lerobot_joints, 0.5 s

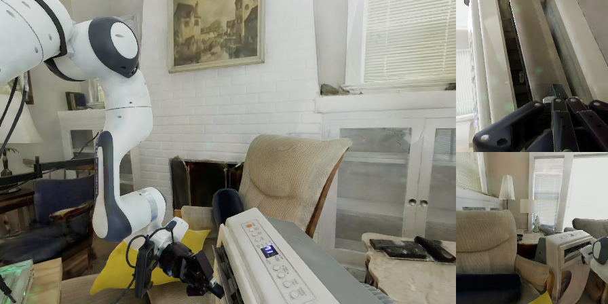R joints 39 54 -7 -125 -80 110 91, 444 -10 139, 42 -87 -26, -8 25 -97, 0. Camera 204 -437 532, 52 84 -14, 85 -53 -1
{"j1.pos": 38.9, "j2.pos": 53.9, "j3.pos": -6.7, "j4.pos": -125.3, "j5.pos": -80.3, "j6.pos": 110.5, "j7.pos": 90.9, "grip.pos": 0}

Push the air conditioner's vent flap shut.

{"j1.pos": 37.6, "j2.pos": 51.4, "j3.pos": -7.8, "j4.pos": -126.1, "j5.pos": -80.7, "j6.pos": 110.9, "j7.pos": 87.1, "grip.pos": 0}
